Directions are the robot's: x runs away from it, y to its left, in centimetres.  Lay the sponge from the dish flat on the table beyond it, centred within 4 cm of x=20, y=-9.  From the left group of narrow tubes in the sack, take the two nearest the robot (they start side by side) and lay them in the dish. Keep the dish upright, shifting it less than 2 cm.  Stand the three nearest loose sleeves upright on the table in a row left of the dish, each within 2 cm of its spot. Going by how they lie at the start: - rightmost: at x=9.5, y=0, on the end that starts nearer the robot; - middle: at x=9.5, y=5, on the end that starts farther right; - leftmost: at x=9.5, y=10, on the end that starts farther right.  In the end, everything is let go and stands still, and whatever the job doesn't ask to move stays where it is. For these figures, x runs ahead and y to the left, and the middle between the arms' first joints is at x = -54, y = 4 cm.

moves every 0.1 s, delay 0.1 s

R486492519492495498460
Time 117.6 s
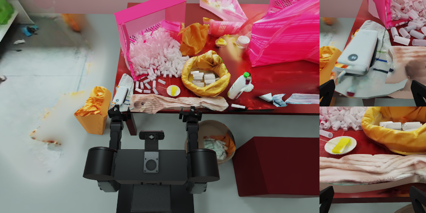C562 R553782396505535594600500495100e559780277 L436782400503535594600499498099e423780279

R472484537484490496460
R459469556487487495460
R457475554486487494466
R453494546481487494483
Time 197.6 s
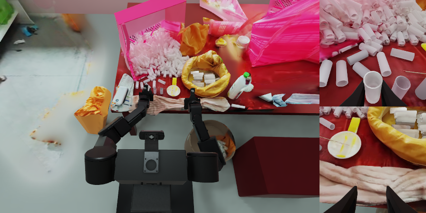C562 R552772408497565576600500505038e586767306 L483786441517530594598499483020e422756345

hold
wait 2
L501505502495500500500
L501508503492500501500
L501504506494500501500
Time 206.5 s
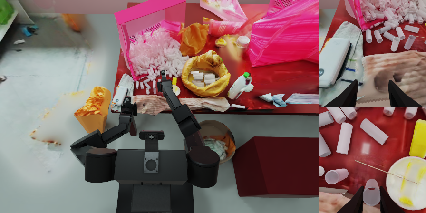C562 R513780441495588547599499511020e555747351 L456770402511547588599500488040e388752325

R559471513502509501490
R565475512502510501490
R564476512502510501490
R560483510501510502490
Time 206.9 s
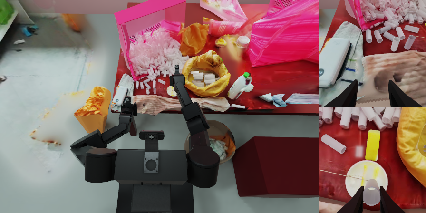C562 R535772444502587548600498500020e565744351 L456770402511547588599500488040e388752325

R560489509501511502490
R561496507500511501490
R564502506499511501490
R565505506499512501490
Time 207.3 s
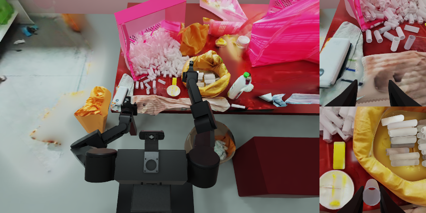C562 R560768447509586550599499485020e576740350 L456770402511547588599500488040e388752325

R565504506499512501490
R552509504499509502490
R542515503499508502490
R524526500498505502490
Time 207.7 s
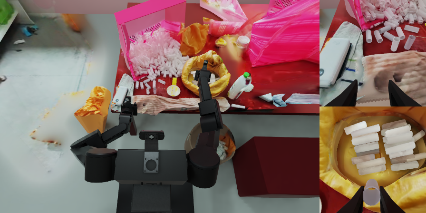C562 R581769449515586549596499473020e582737349 L456770402511547588599500488040e388752325

R510532500498502502490
R503522499498501502490
R502514496497502502490
R498507498
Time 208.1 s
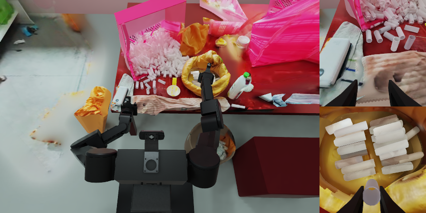C562 R585776450517586548596498471020e582736349 L456770402511547588599500488040e388752325

R497505499
R497505499
R497505499
R498504499
